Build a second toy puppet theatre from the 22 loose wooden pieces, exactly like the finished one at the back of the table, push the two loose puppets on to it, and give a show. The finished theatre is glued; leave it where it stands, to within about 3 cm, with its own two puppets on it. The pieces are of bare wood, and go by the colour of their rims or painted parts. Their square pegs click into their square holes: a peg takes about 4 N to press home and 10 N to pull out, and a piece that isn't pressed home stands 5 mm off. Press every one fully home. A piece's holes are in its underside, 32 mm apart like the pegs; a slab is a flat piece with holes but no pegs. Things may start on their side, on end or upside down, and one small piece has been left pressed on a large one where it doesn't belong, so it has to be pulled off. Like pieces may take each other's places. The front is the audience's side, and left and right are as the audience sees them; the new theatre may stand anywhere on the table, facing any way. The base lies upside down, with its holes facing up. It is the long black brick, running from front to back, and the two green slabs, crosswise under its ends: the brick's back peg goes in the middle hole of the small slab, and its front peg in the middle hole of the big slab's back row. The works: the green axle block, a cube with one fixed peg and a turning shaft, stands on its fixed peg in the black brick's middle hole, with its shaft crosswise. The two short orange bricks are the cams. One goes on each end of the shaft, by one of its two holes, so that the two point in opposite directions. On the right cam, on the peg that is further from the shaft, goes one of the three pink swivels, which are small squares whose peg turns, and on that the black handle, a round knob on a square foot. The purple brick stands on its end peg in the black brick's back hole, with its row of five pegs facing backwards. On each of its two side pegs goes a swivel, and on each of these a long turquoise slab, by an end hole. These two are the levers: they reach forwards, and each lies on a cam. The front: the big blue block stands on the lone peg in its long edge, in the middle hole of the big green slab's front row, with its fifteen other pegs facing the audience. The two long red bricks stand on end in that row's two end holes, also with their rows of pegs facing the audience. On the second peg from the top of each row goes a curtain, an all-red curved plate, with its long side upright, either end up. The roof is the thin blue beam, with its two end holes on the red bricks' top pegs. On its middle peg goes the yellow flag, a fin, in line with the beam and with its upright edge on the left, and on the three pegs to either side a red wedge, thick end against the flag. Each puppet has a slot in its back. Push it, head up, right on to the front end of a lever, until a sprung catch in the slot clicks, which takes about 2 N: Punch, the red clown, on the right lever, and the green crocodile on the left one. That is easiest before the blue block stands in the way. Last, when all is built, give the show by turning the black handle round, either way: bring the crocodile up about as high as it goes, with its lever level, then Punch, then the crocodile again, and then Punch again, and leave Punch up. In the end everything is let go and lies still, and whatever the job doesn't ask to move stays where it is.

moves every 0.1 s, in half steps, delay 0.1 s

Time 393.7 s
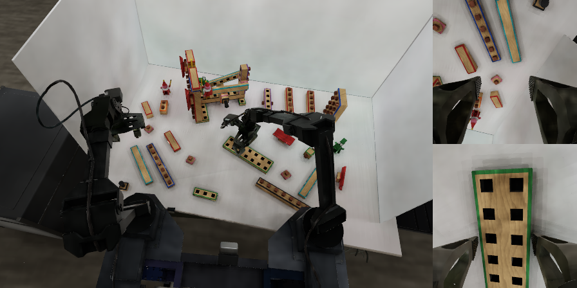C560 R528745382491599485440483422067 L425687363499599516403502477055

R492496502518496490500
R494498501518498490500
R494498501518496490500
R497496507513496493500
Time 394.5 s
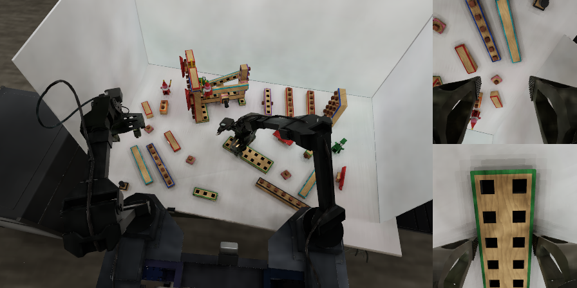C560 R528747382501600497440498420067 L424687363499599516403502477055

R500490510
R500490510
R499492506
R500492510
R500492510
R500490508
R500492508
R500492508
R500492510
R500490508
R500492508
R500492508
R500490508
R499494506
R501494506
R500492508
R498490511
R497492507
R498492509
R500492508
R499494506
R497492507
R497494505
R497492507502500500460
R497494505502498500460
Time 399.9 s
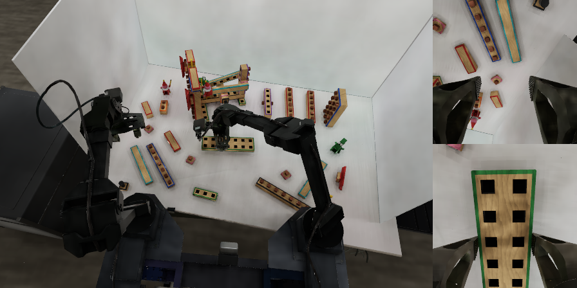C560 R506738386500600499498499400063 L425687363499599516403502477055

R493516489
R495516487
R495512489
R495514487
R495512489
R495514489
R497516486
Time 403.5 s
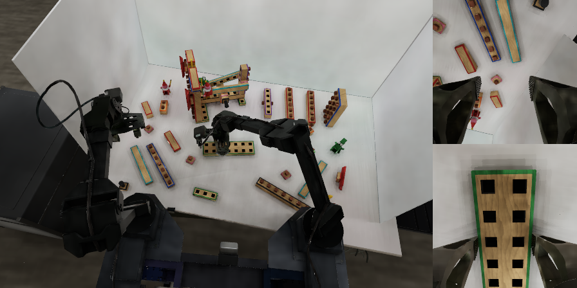C560 R507746385503600500502500400063 L424687363499599516403502477055

R498510492
R501510494
R501510494
R501510494
R500510492
R502512491
R501510494
R501510494498502499514
R500508492498502499505
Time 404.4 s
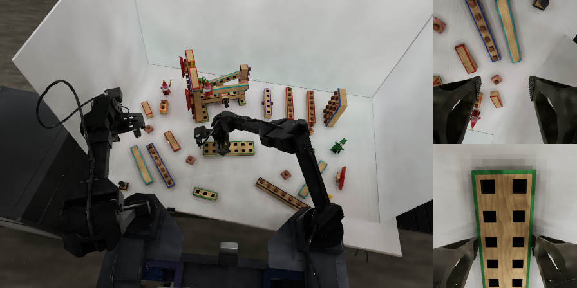C560 R507747385503600500502500400063 L425687363499599516403502477055

R499508494
R499506494
R501506494
R501506496
R497504495
R497504495
R497484497
R496466499500500500500
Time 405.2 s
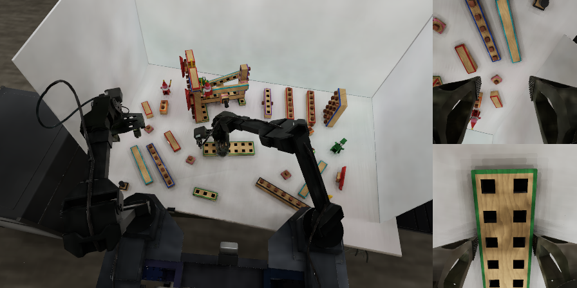C560 R507747384503600499502499400067 L425687363499599516403502477055

R486452495
R476442493502504501500
R455448474500508500494
R442462454499510496494
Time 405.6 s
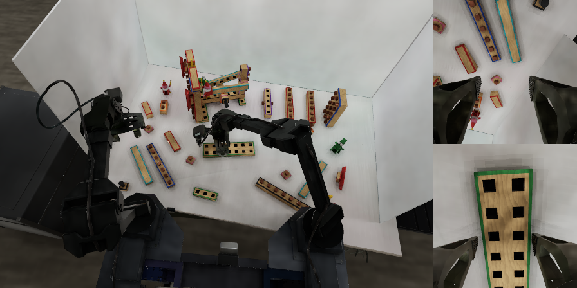C560 R506742382505600497500497400066 L425687363499599516403502477055

R446472455499508496500
R447478449499506496500
R450482446499510494500
R449484442498510492500
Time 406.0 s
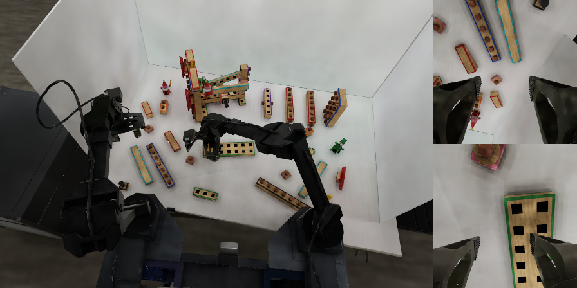C560 R498739373509599495494496400062 L425687363499599516403502477055

R450484436498510492500
R453486431498510490500
R454486433498510490500
R458492428499510488500
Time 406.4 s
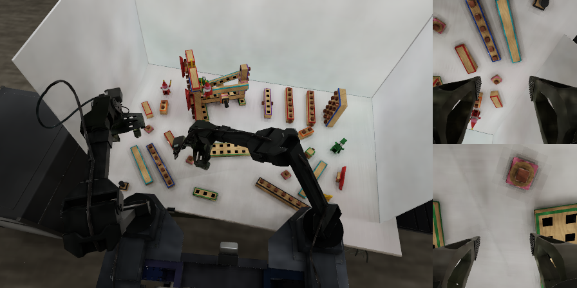C560 R490736362514599493486495401062 L425687363499599516403502477055

R460490425502512489500
R460490425502510489500
R465490428502510489500
R472492433502510489500
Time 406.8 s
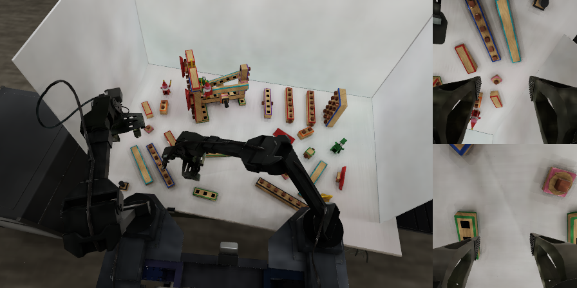C560 R483734349520598492478496402062 L424687363498599516403502477055

R479496443502508489500
R481496455502506491500
R487496470503504495500
R494506481
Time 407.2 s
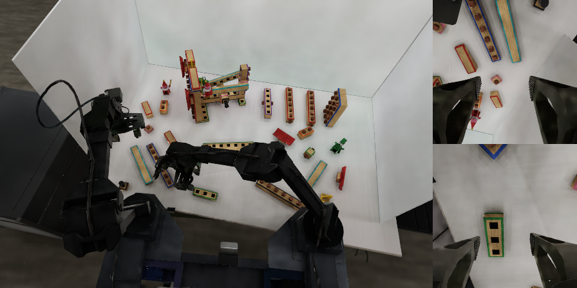C560 R480733340525596491474498404062 L424687363498599516403502477055

R497514486501502498500
R502518491
R508520490
R507522488
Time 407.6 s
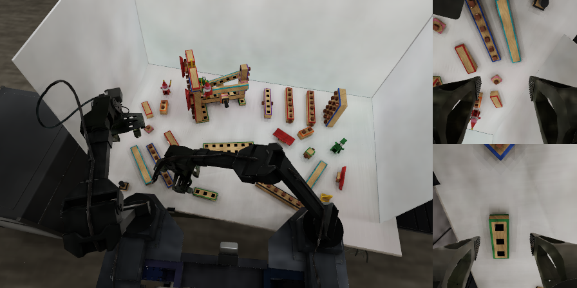C560 R479735338526596492473499404062 L424687363498599516403502477055

R505522486
R506520488
R506516488
R502510491
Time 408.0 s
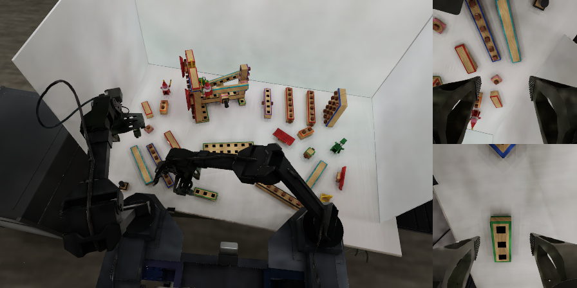C560 R480737337526596492473499404062 L424687363499599516403502477055

R503508493
R503506493
R503506495
R503508493
R503508493
R503506495
R501504496
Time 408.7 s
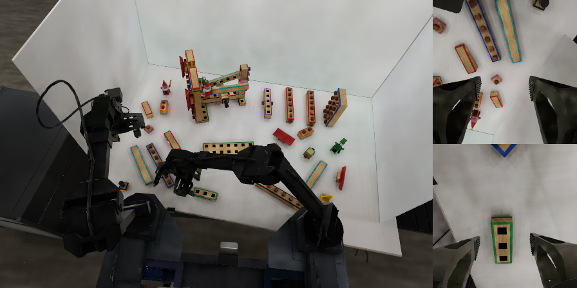C560 R480738336526596492473499404062 L425687363499599516403502477055

R503504497
hold
hold
hold
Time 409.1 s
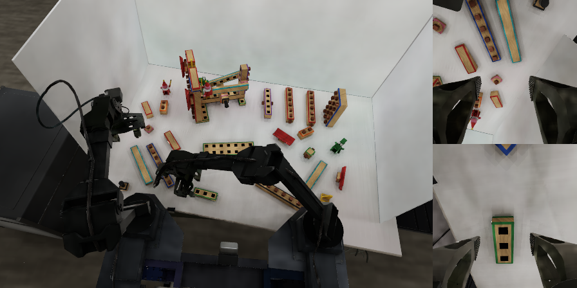C560 R480739336527596492473499404062 L425687363499599516403502477055

R498496499
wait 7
R501512498500500498500
R505522495
R506526492
R505524497
R506524499
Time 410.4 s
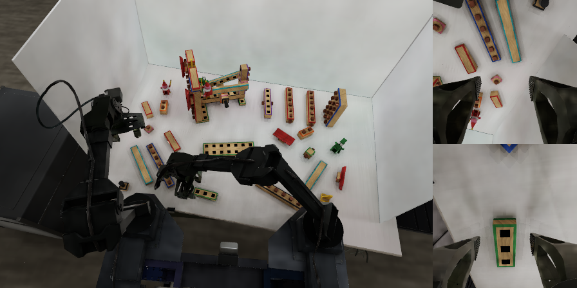C560 R481741335528596492473499404062 L425687363499599516403502477055

R504520499
R506520501
R504516501
R506516501
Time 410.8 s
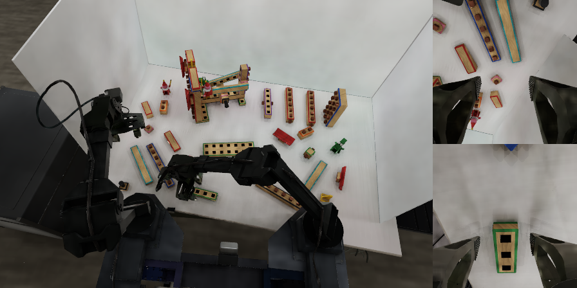C560 R482744335528596492473499404062 L424687363498599516403502477055

R508518500
R504512501
R505508503
R505506503
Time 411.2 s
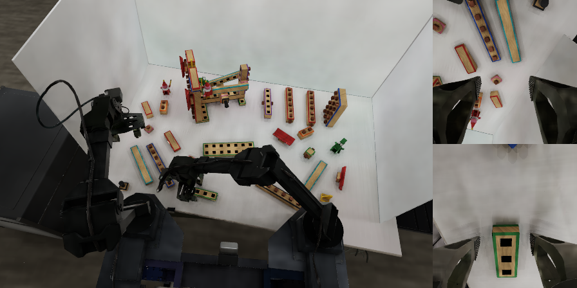C560 R482746334528596492473499404062 L424687363498599516403502477055

R502506501
R502506501
R501504504
R503502503
R503502503
hold
hold
hold
R505504503
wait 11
R500500500500500500460
R500500502500500500460
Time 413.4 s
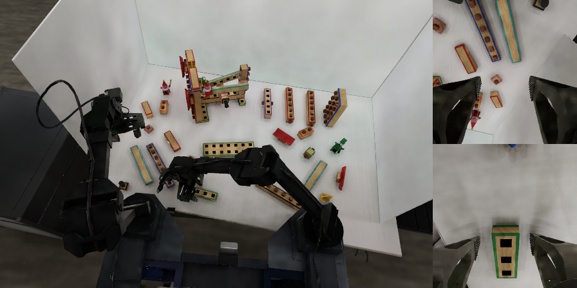C560 R483747335528596492473500404055 L424687363499599516403502477055

R497500495500500500460
R496502491498500500469
R496502491498500500469
R496502493498500500469
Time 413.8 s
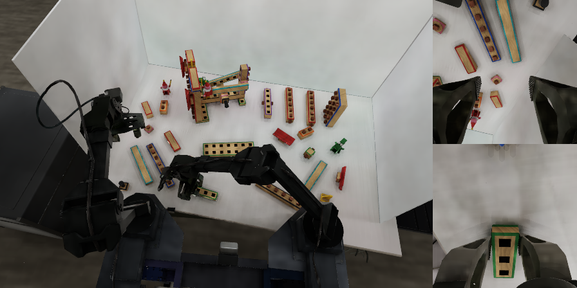C560 R483747336528596492472500404031 L424687363499599516403502477055

R496502491
R496500491
R495500489
R496500491
R494500491
R496500491
R496502491
R496502493
R496500491
R494482491
R490462494499500502490
R500444502499506502490
R499424515501514506490
R508432527504528507490
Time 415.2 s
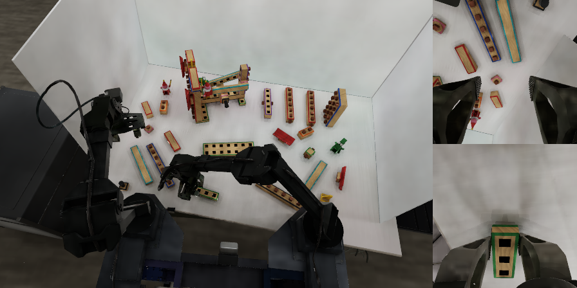C560 R484743335529595490470499405031 L425687363499599516403502477055

R516452533501538506490
R521466538501542506490
R522472534501542506490
R522472532503542505490
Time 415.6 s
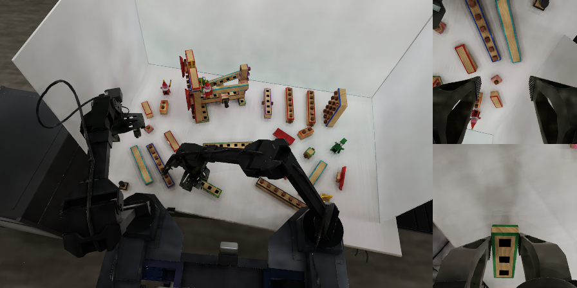C560 R488738340526595485450500414031 L425687363499599516403502477055

R523472529503542505490
R523474529503540505490
R523474529503542505490
R525476529501542504490
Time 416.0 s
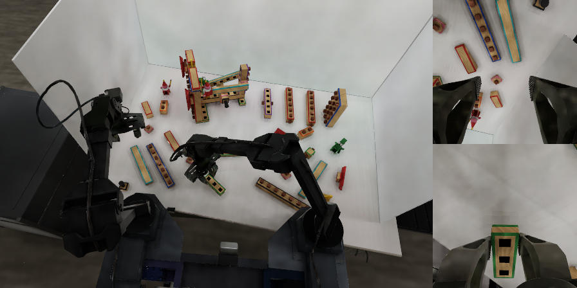C560 R494737345521596479429501430031 L425687363499599516403502477055

R525474527501542504490
R527480529501542504490
R525486529503540503490
R513486520503526503490
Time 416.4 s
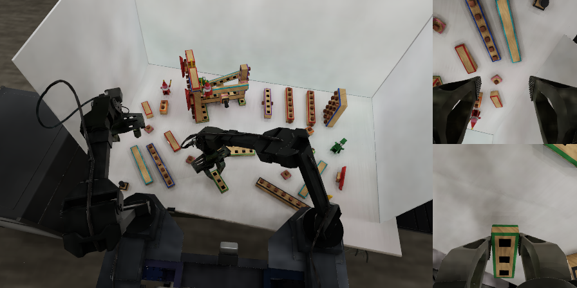C560 R499736349516595474413501451031 L425687363499599516403502477055

R503496512503512503490
R495502505
R492506502
R497510503
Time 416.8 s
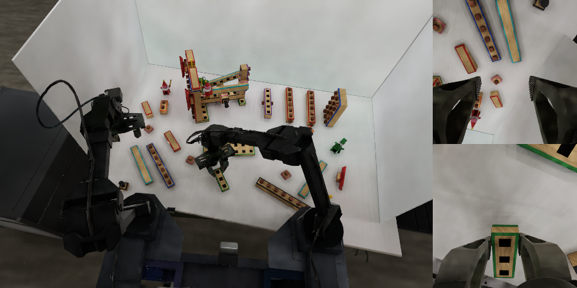C560 R501737351513596474409501458031 L425687363499599516403502477055

R496514501
R496514501
R498516500500502500490
R500514500
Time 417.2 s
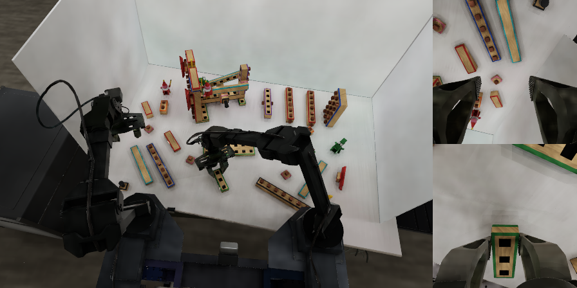C560 R501739351512596474409500458031 L425687363499599516403502477055

R498506500
hold
hold
hold
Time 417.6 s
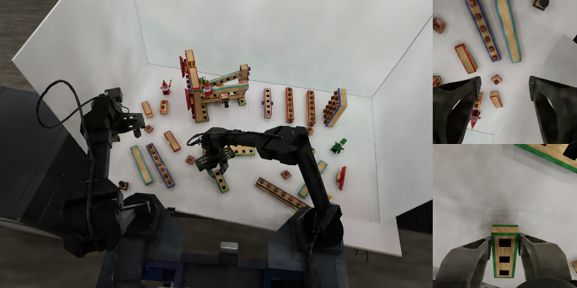C560 R501741351512596474409501459031 L425687363499599516403502477055

R496498501
R499496502
R497496503
R498496500
R496506501498498500490
R495514503498494500490
R493518504500492500490
R491514504502492500490
R491510506
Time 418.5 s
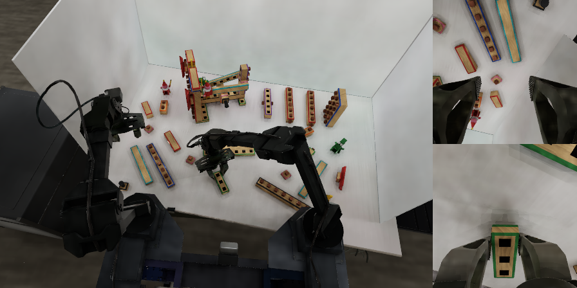C560 R502744350514595473410501457031 L425687363499599516403502477055

R493508504
R492508500
R494508499500496500490
R493510497
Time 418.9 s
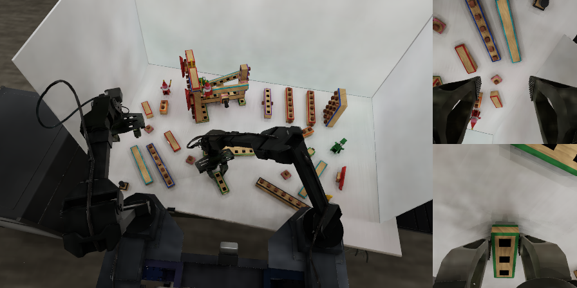C560 R502746351514595474410501457031 L425687363499599516403502477055

R494506499
R492502500
R492502500
R491502498
R494502499
R491502498
R492502500
R492502500
R491500498
R491500498
R492500500
R490500500
R492500500
R494502499
R491500498
R490500500
R490502500
R492502500
R492500502
R492502500
R492502500
R492500500
R492500500
R492500500
R494502499
R492502500500496502525
R492500500500496502525
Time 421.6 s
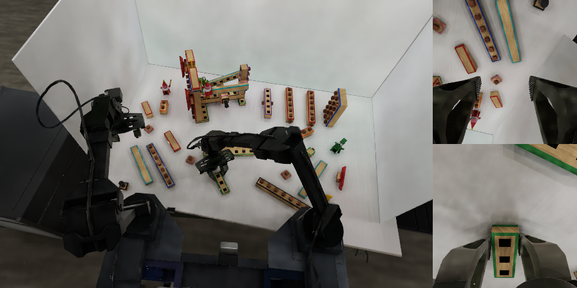C560 R502747351515595473410502456032 L424687363498599516403502477055

R492500502502498501520
R496500499
R494498499
R494500499
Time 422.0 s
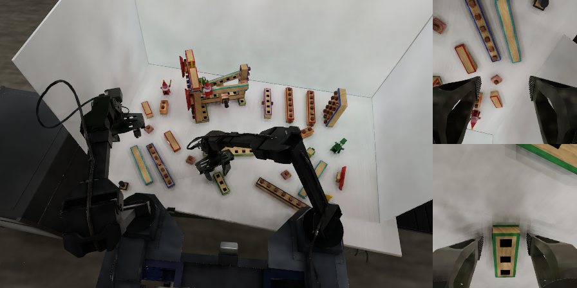C560 R502747350515595473410501456054 L424687363498599516403502477055

R494498499
R493500497 L508500508501498498507
R494500501 L518502516501498494507
R494500499 L524504523501498494500
R494500499 L527500529503498493500
R493500497 L519500520
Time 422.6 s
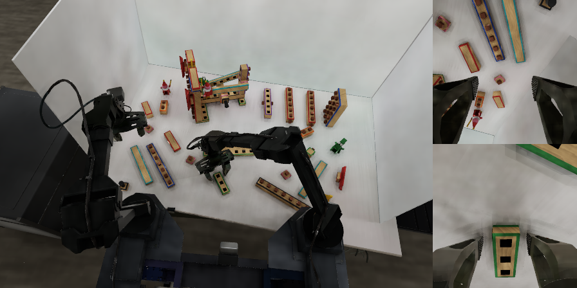C560 R502747350515595473410501456054 L427687365501599516403505476061

R495494503 L521500518501498494500
R493484506 L523500519501496494500
R494478508 L528500524501498494500
R494472510 L532502521500498492500
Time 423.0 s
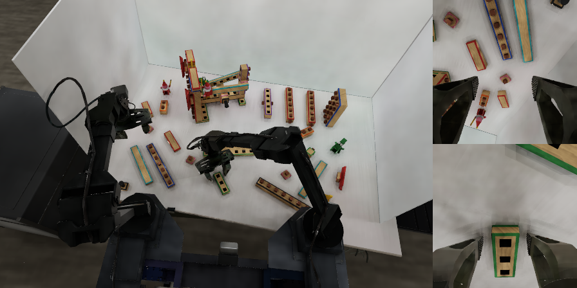C560 R502747350515595473410502456054 L431688368504599516404508474061

R491468512503500503500 L532502521500498492500
R488464517506500507500 L530502522500496492500
R488460519506500507500 L532502521501498494500
R490466517505500505500 L522500515
